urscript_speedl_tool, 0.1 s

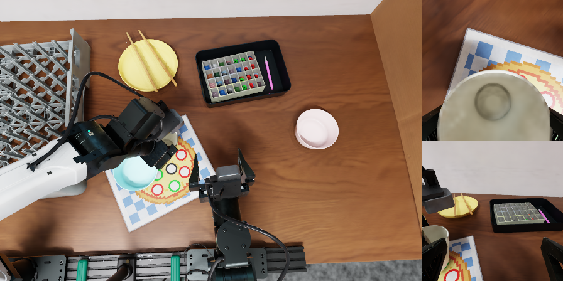R 23 531 109, -14 12 98, 99 -1 14, 91. L -113 617 169, 31 91 29, 69 0 -72, 73. Camera 699, 2 96 27, 100 -2 0

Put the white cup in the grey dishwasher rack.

speedl(in_tool([0.000, 0.000, 0.000, 0.00, 0.00, 0.00]), a=5) # right
rq_move(0) # right
speedl(in_tool([-0.017, -0.117, -0.086, 0.13, 0.04, -0.27]), a=5) # left
rq_move(79) # left
